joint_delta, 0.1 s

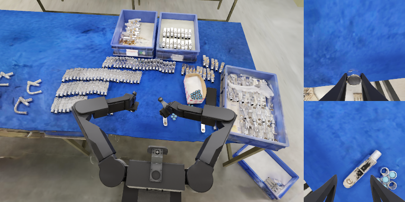R joints -92 30 105 -103 -98 -21 49, 463 -39 120, 23 34 -91, 77 -64 -5, 53. L joints 101 -38 -114 100 117 46 -63, 457 195 124, 0 -1 -100, -18 -98 1, 23. Camera -111 19 1220, 52 3 -86, 7 -100 1

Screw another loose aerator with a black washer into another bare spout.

R515461478525451355551502 L490501517487484515479492
